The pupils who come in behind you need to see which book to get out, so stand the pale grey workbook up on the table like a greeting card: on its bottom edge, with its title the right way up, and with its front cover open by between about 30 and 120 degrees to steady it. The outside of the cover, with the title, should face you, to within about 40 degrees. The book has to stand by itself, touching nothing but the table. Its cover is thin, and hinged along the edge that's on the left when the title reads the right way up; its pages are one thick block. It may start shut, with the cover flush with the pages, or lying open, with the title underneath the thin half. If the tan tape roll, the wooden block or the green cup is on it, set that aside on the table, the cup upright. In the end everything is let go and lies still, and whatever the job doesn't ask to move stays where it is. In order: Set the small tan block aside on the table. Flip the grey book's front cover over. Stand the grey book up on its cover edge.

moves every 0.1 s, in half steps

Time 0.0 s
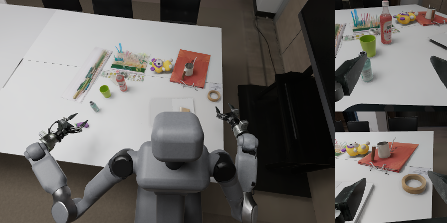C562 R594746393474527593596500527089e603758238 L373746369550526582585501448088e395732240

R493504501498496499500
R486506502497492496500
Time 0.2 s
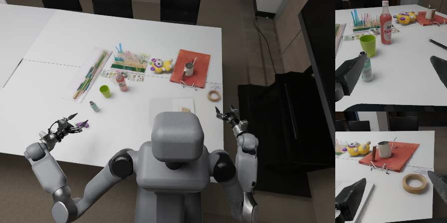C562 R593746393473527592596500529089e605757238 L373746369550526582585501448088e395732240

R470514507495484493500e567456505
R457522510491478491500e589438514
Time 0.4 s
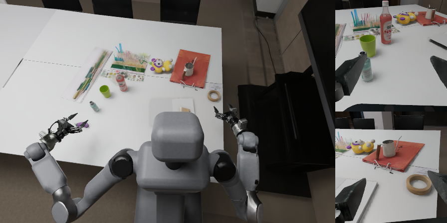C562 R590747394468529590594498534089e611753240 L373746369550526582585501448088e395732240

R445534508487472487493
R439534510487468487493
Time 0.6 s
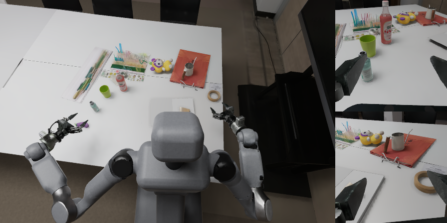C562 R584751395460535585590496544085e620748243 L373746369550526582585501448088e395732240

R436532512487466487492e601428562
R437530513487466487495e605414573
